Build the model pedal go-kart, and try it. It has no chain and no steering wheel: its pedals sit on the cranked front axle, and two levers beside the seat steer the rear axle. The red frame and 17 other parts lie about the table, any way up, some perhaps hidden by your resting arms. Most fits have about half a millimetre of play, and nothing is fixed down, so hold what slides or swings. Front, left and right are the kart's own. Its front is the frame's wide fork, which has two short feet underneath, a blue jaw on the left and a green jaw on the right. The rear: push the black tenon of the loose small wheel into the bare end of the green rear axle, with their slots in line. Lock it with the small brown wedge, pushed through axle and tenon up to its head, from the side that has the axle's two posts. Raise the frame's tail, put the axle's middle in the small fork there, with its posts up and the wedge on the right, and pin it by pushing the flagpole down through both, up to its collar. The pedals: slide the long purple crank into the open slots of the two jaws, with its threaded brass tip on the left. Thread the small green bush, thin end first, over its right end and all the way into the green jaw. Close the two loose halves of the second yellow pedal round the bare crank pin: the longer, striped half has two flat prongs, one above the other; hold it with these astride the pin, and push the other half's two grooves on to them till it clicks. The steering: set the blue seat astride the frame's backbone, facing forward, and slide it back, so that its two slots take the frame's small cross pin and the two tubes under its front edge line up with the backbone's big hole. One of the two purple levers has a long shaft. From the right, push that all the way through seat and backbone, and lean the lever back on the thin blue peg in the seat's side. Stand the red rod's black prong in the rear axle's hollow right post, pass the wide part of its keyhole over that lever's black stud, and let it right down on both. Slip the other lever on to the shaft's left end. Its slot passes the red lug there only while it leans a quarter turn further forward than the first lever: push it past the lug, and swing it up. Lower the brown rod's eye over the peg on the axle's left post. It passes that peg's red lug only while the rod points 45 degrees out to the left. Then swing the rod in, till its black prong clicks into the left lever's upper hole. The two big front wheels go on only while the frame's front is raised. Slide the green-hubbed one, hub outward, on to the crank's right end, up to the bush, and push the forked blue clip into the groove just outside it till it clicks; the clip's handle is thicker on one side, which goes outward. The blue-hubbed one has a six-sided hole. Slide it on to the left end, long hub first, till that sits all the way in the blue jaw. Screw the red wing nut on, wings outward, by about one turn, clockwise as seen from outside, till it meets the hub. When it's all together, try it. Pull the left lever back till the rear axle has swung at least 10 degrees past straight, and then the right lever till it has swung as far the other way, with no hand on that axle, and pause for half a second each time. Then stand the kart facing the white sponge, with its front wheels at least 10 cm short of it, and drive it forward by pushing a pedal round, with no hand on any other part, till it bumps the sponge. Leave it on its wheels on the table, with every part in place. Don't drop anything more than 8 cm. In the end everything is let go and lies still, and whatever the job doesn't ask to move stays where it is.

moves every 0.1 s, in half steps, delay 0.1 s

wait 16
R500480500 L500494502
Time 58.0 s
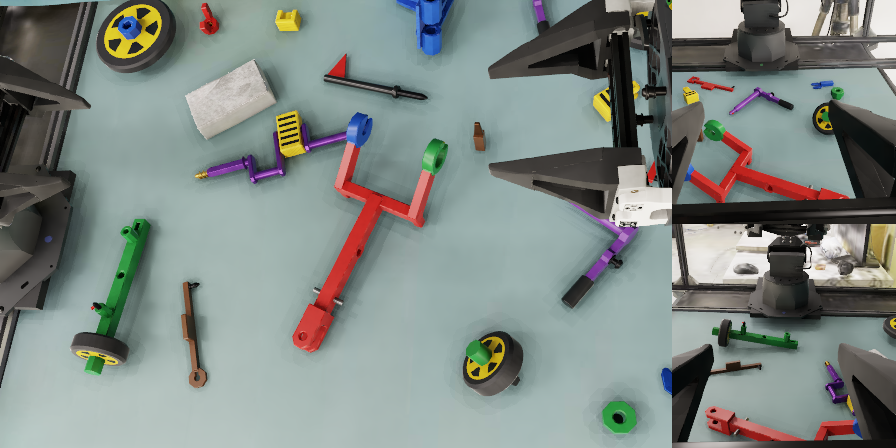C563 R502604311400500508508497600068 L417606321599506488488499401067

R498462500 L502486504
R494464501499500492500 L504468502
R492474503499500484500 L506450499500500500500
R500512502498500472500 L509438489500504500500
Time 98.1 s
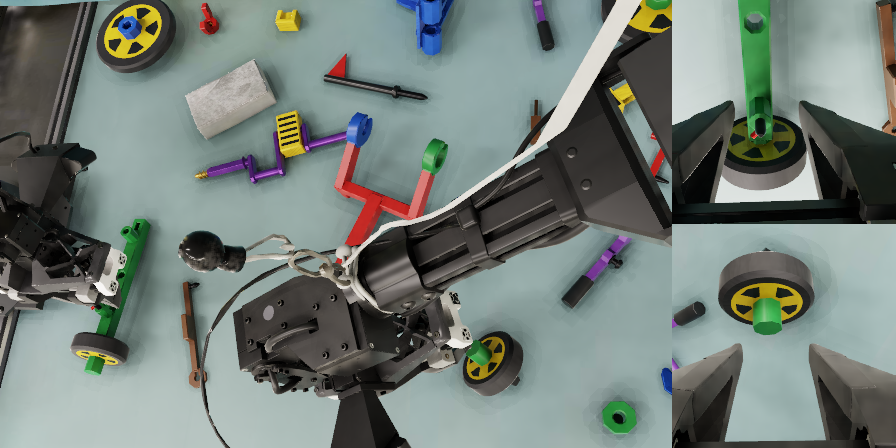C563 R486658283551586509416551481036 L388663303502599484599496488034

L488502501
L490502501
L490502501
L490502501
L490510497500502504500
L490516495499502506500
L489520491499502508500
L489520491499502508500
L489522493501502506500
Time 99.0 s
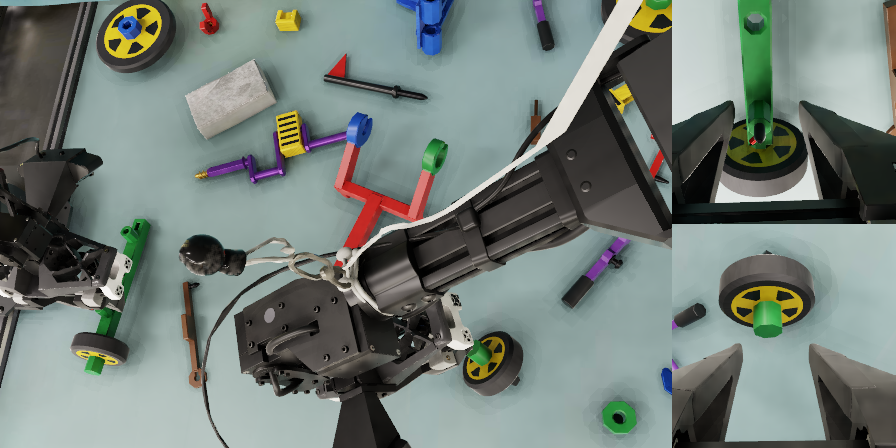C563 R487659283551586509417552480036 L388665302500599484599498488034

L492520495
L490514497
L486514499
L484518499
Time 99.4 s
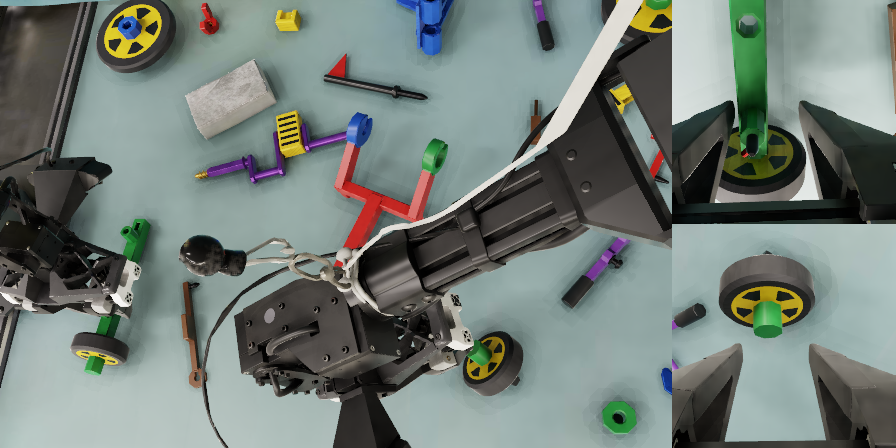C563 R487659283551586509417552480036 L389668301499599483599499489034

L484516499
L484514499
L484512499
L484514499
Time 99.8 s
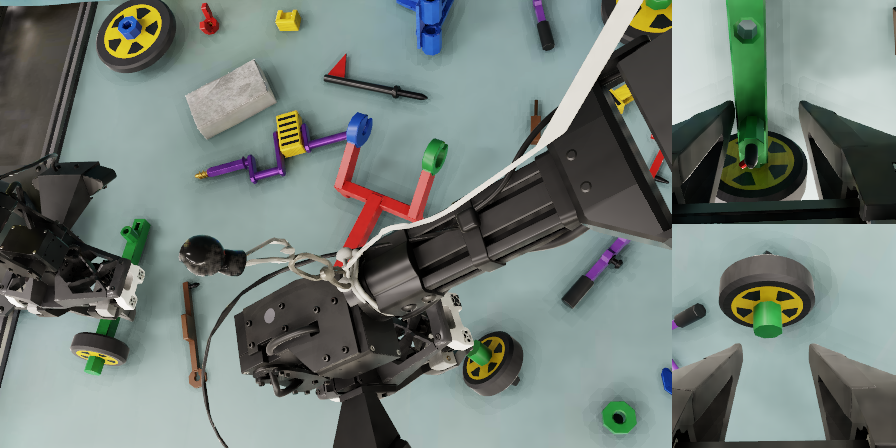C563 R487659283551586509417552480036 L389670301499599483599499489034

L484514501
L482510502
L482506502
L484504501
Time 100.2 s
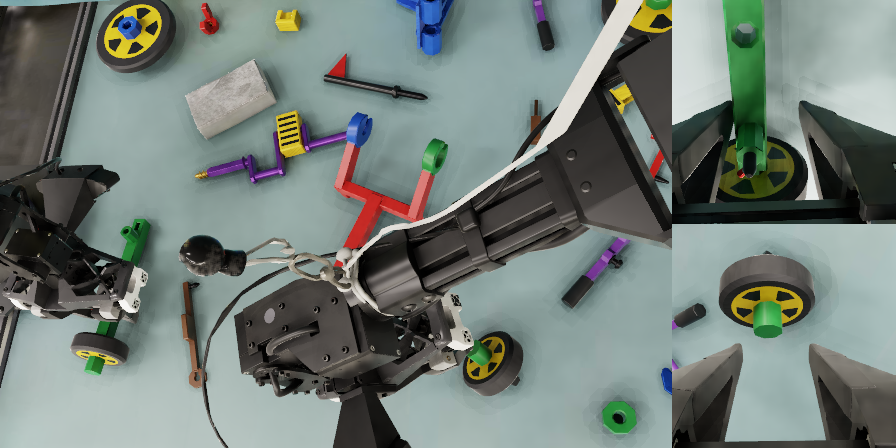C563 R487659283551586509417552480036 L389671301499599483599499489034

L484504501
L482504504
L484504503
L482504504
L482504504
L484504501
L484504501
L484504501
L484504501
L484504503
L484502503
L486502501
L490502501
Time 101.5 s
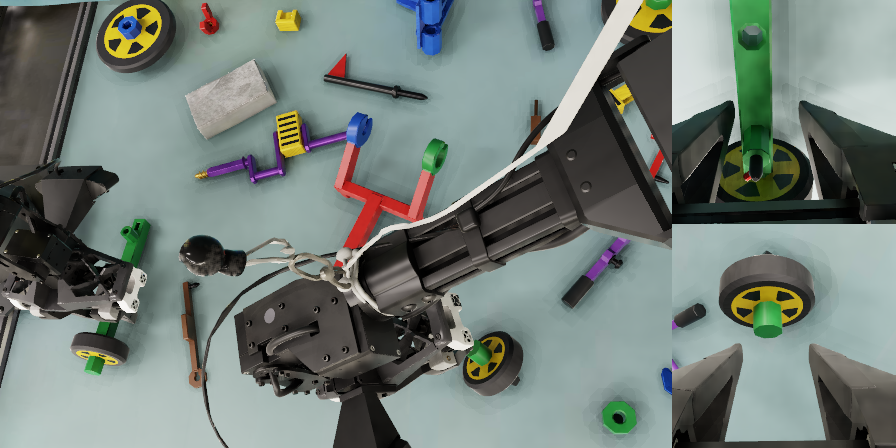C563 R487659283551586509417552480036 L388672301499599484599499488034

L490500501
L490502503
L490502503
L490502501
L490502501
L490502503
L490502503
L490502501
L490502503
L492502501
L494502501
L494502501
L494500501
L494500501
L494500501
L494500501
L494500501
L494500501
L494500501
L494500501
L494500501
L494500501
L494500501
L494500501
L492500501
L492500501
L492500501
L492500501
L492500501
L492500501
L492500501
L496500500
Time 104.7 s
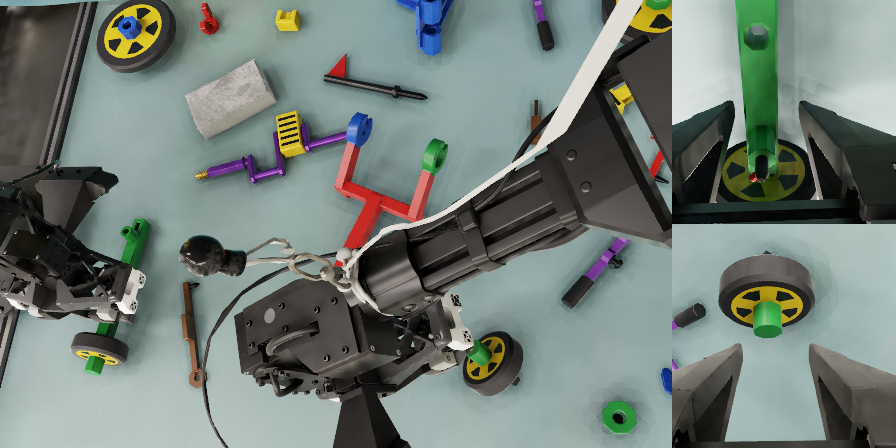C563 R487659283551586509417551480036 L387672301498599484599500488034

hold
hold
hold
L498500502500500500472
L498500502500500500472
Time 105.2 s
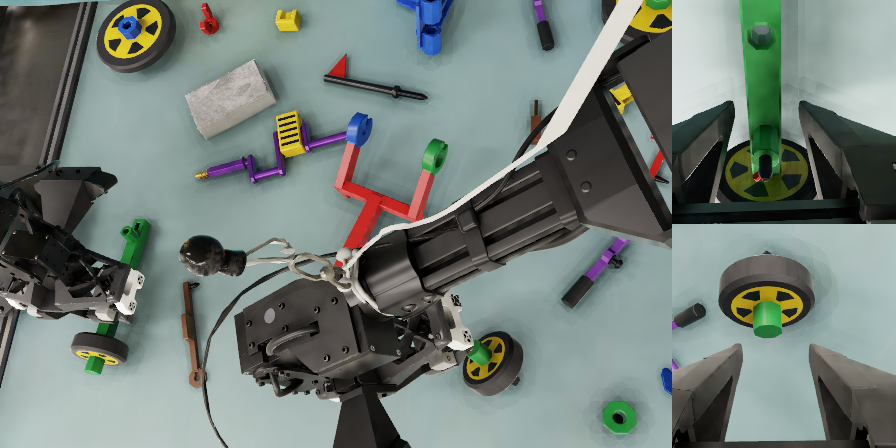C563 R487659283551586509417551480036 L387672301498599484599500487028

L500500502500500500484
L500500500500500500492
L502498500500500500492
L500500500500500500492
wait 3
R506506503498500498500
R514514505494498499500
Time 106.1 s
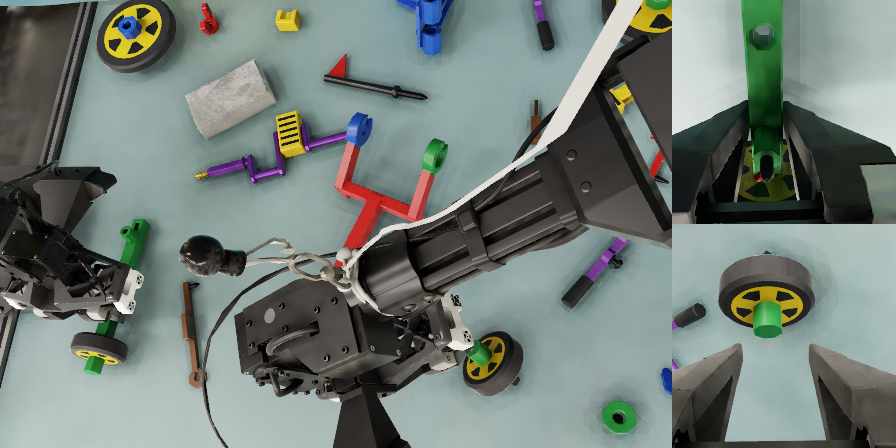C563 R487659283551586509417552480036 L387672301498599484599500487015

R518518504492498499500
R518516504490498499500
R517512507494500501500
R513510507
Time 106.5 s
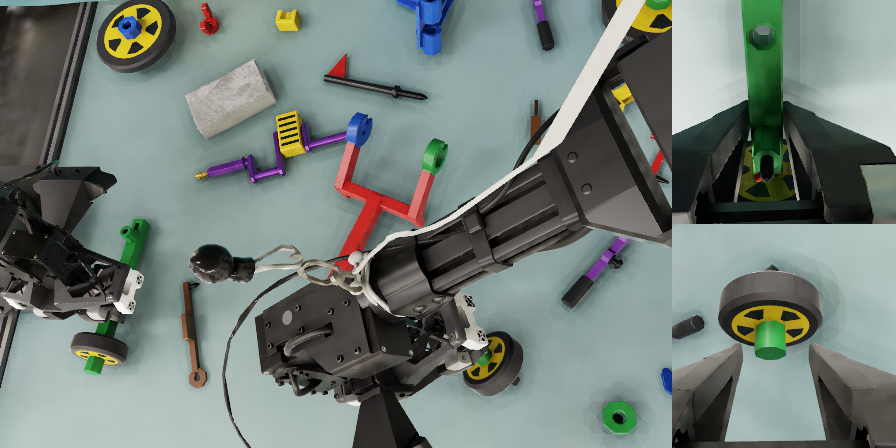C563 R490663283553585507418553477036 L387672301498599484599500487015

R507502507
R504502506
R504502506
R506506505
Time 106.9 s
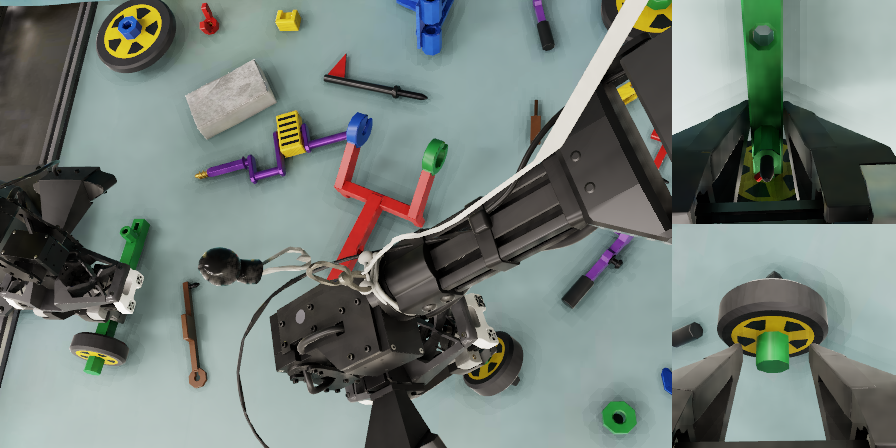C563 R492665283553585507418553477036 L387672301498599484599500487015

R503500506
R501498506
R501498506
R503498506
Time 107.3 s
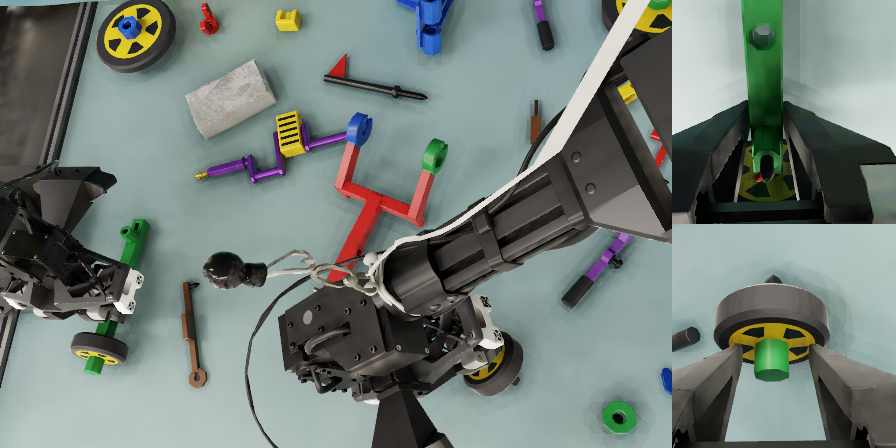C563 R493667283553585507418553477036 L387672301498599484599500487015

R503498506
R500496504
R498494504
R498492504
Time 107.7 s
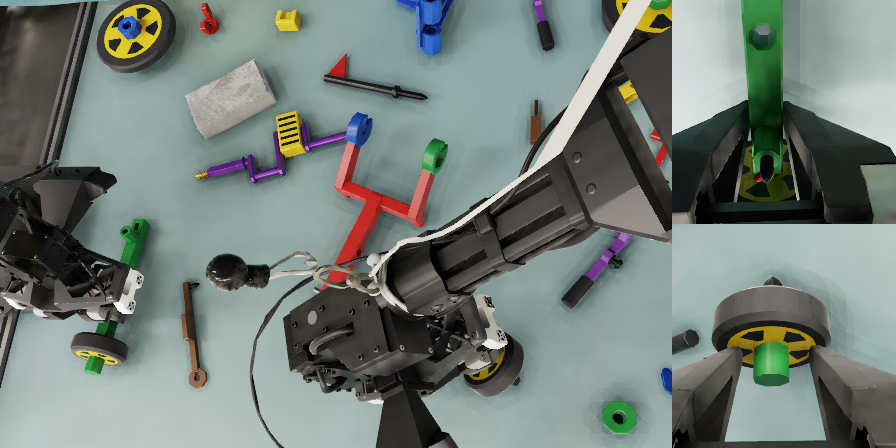C563 R493668283553585507418553477036 L387672301498599484599500487015

R498492504
R498492504
R498492504
R498492504
R498492504
R498492504
R498492504
R498492504
R498492504
R498492504
R496494504
R498496502
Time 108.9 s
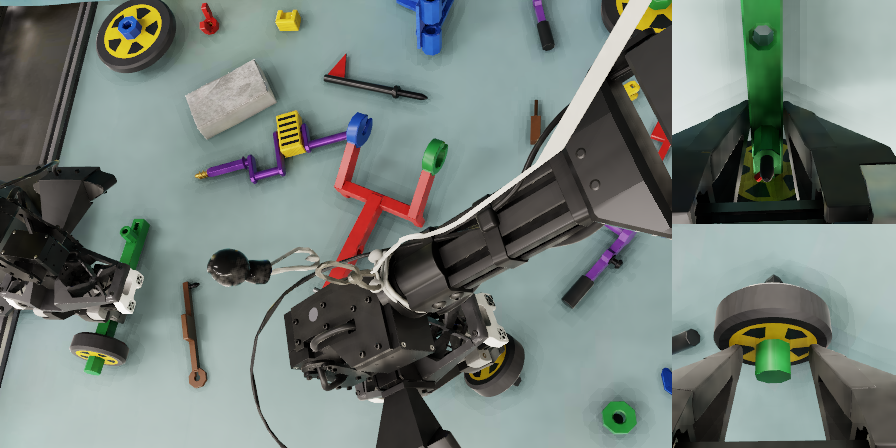C563 R493667283552585506418552477036 L387672301498599484599500487015

hold
hold
hold
R500498502500500500472
R500500500500500500472
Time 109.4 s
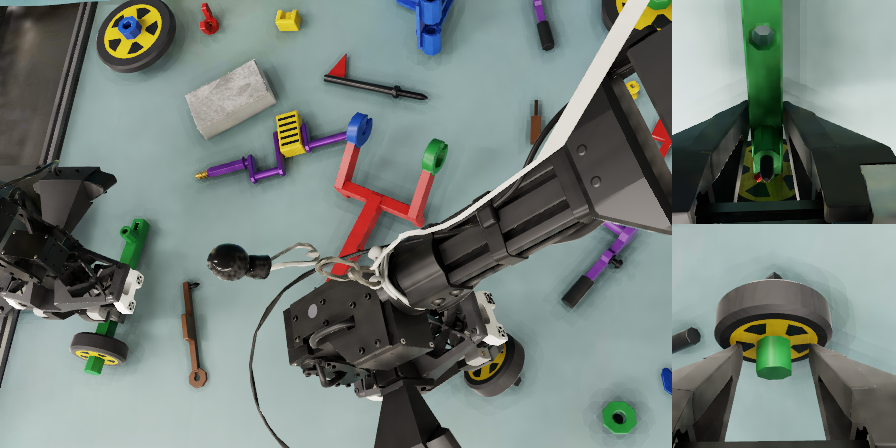C563 R493667284552585506418552477030 L387672301498599484599500487015

R500500500500500500484
R500500500500500500491
R500500500500500500491
R500500500500500500491
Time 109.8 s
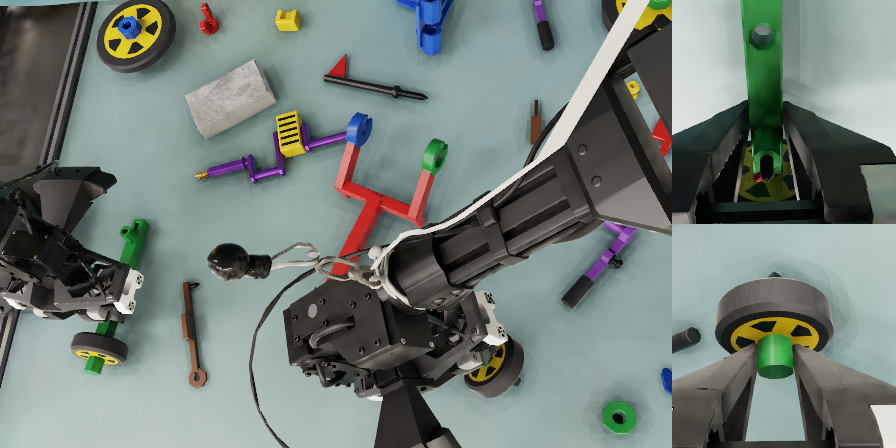C563 R493667284552585506418552477018 L387672301498599484599500487015

R500482500
R498462500
R508458503496512496490
R517462507491524491490
R521476510487536487490
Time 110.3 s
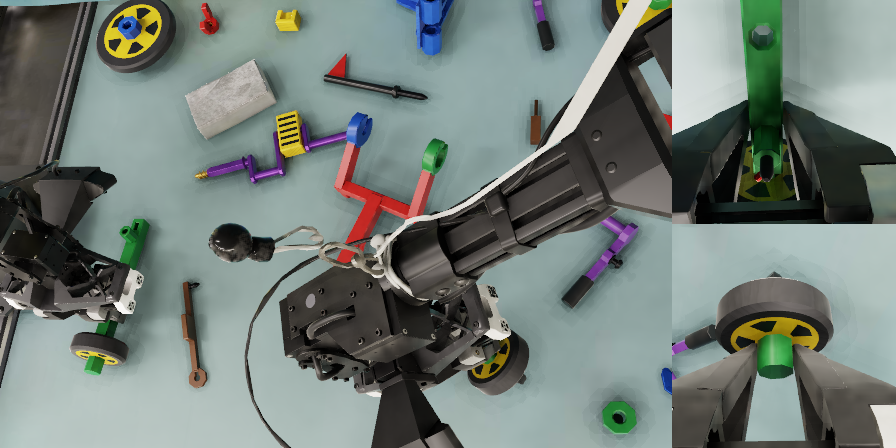C563 R495662284554584502418553478018 L387672301498599484599500487015

R529488510485538483490
R531494505485540483490
R530494501484540481490
R526492500484540481490
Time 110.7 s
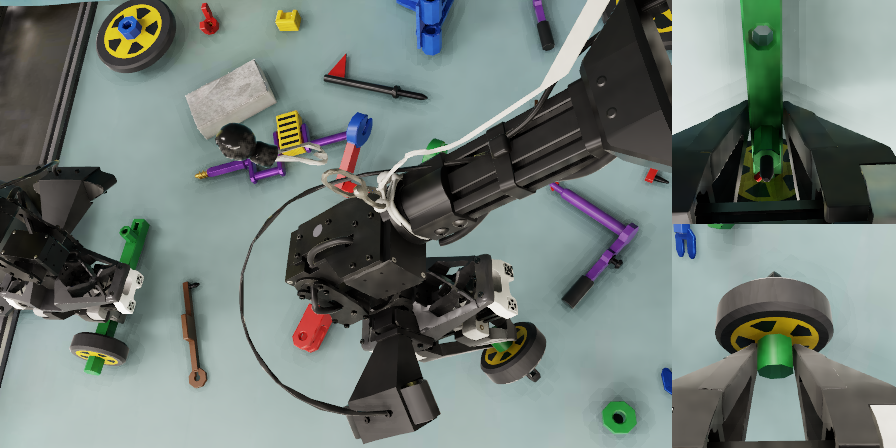C563 R499660286559578482420559492018 L387672301498599484599500487015

R524490500482542481490
R520488500483542483490
R518486498483542483490
R514484497483540483490 L500488500
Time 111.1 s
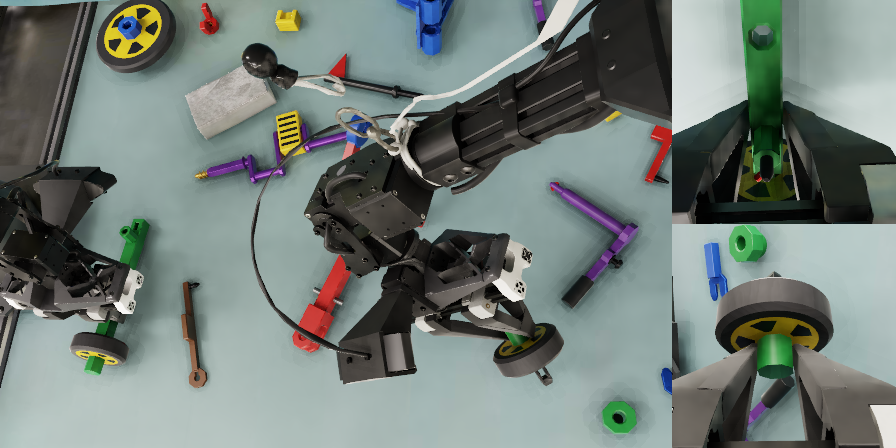C563 R503658286559569459426567505018 L387672301498599484599500487015

R512482497482540481490 L502476498
R510482497480540482490 L514462503502510498490
R506482499480542482490 L527454508506518496490
R502482500481542484490 L539460515509530493490
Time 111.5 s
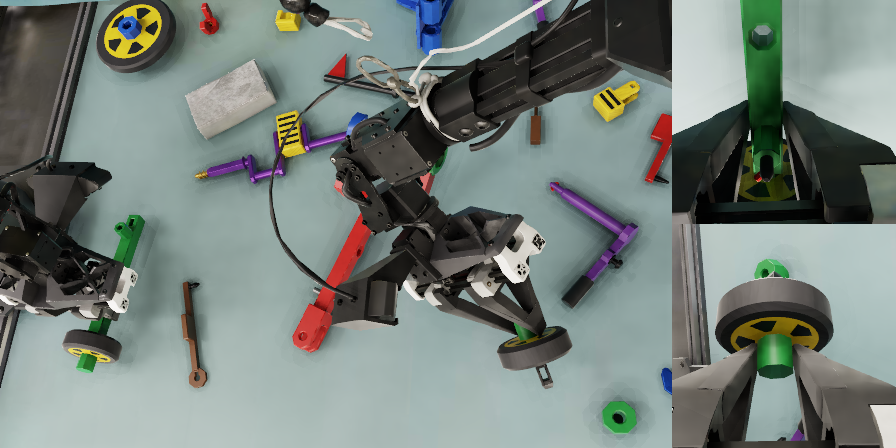C563 R505655286553558439435575515018 L387668301496599485599501484015

R500480500481542484490 L550468520513536493490
R498480500481540484490 L556476525513538493490
R494480503479540484490 L557482527515538493490
R492482505479540484490 L557484529516538495490
